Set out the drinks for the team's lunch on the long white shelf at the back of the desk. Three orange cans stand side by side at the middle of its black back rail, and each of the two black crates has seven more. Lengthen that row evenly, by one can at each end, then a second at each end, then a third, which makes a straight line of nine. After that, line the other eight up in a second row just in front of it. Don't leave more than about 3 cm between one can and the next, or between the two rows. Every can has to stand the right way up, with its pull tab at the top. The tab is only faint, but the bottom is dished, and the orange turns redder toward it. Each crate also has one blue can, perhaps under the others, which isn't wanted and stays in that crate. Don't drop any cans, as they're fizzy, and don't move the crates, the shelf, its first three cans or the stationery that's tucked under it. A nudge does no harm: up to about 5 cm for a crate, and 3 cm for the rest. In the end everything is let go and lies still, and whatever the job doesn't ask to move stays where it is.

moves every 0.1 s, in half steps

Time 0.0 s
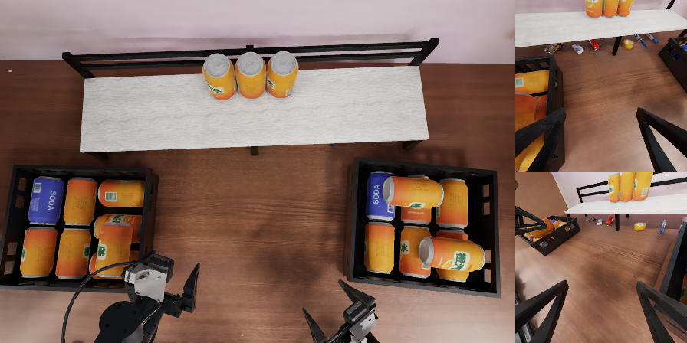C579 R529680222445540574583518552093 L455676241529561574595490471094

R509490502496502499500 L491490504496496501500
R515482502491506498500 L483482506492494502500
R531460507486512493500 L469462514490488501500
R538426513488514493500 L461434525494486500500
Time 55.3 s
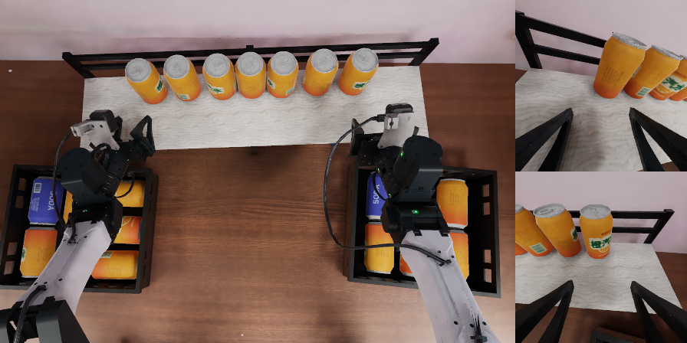C579 R560670310494551586600501506078 L429677316519535592595469492075

R540486432480504501500 L476442488485462481500
R539486434480504501500 L475434484487462483500
R537484435482504501500 L475428484491460482500
R536478439484502500500 L476426479491460482500
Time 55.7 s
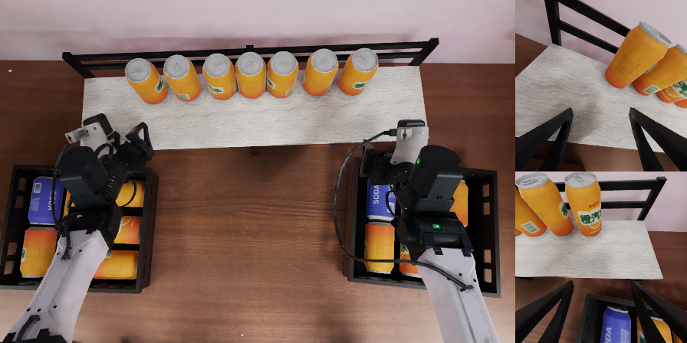C579 R565672298497566575600502503078 L427677309507551586591461515075

R536472441484502500500 L476430477491460482500
R538466447486504502500 L476436471489462482500
R538452457490504501500 L477440469489462480500
R537446459492504500500 L478442464489462480500
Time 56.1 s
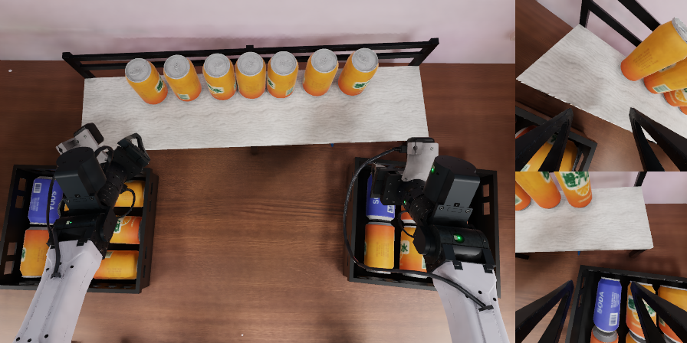C579 R570675286498579562600503499078 L424677300498566575582459539075

R538448457492504500500 L479444466489462482500
R537458453489504499500 L478446464489462482500
R539464453487504499500 L478448464489460482500
R539466453487504497500 L476450463487460483500
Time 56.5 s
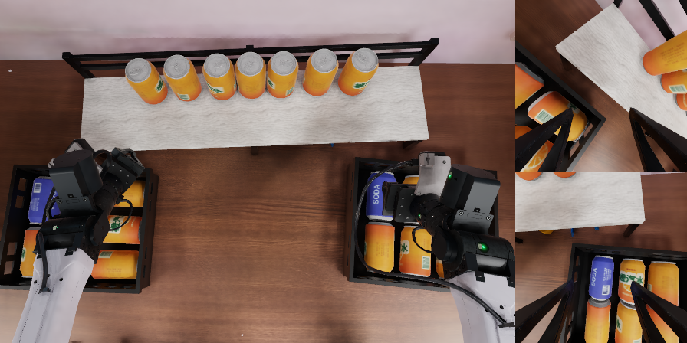C579 R575676274499588548600503496078 L422678289492580560570461560075

R544466454487506497500 L474450463487460483500
R544468454486506495500 L470454464490458484500
R548472453486506493500 L468458463488458485500
R549476450486506493500 L465464461486456485500
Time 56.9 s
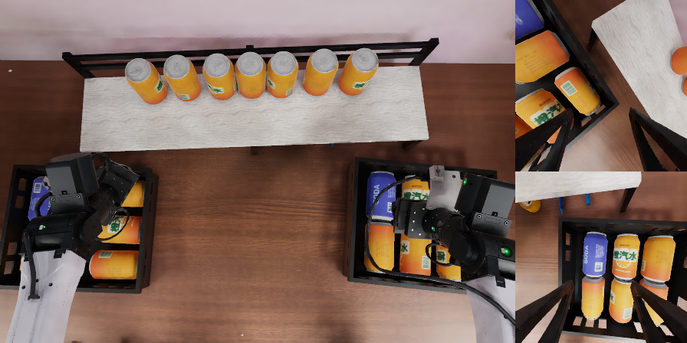C579 R579677263499595532600504493078 L421678278491590542555469578075

R551480450483508492500 L461470462485456483500
R549484450482506492500 L466482465483456484500
R547490451480506495500 L474492463478458481500
R547498451478506495500 L480498464476460479500
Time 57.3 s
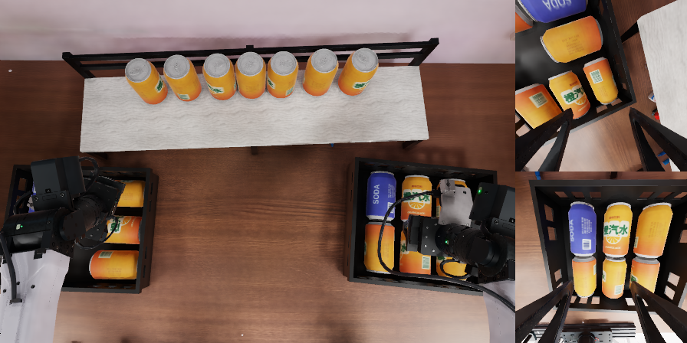C579 R584677252500599517599502489078 L418678268492597524536480591075

R545506451476506496500 L484500461476460477500
R537528453477504498500 L486498462478462481500
R528542458479502499500 L488498468483464482500
R520540464484502500500 L490496484491472488500
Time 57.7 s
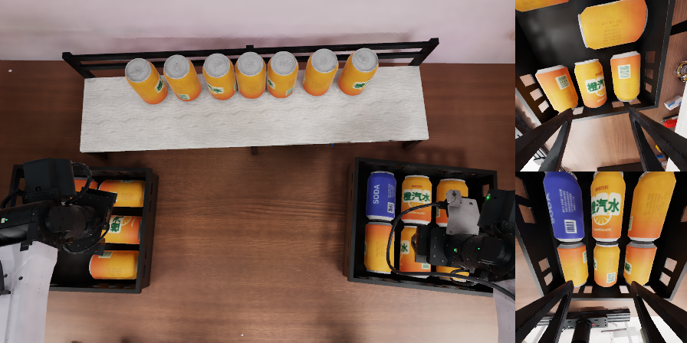C579 R588681245501600505599500487078 L417679258498600507519494598075

R513540470486502502500 L490510492493478489500
R513532480490502501500 L492518494494482491500
R515528486492502500500 L493526489492484492500
R516526490 L494530485490486492500
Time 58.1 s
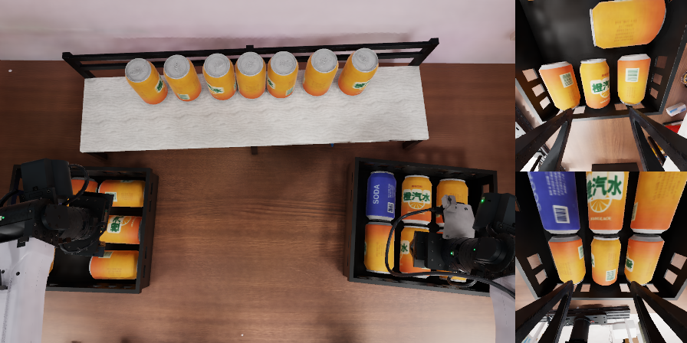C579 R588684242501600501599499487078 L416681257500600503512497599075

R514524490 L496528485490488494500
R512524491 L495528489493490496500
R511524493 L496526493497492497500
R511524493 L495528495497492497500
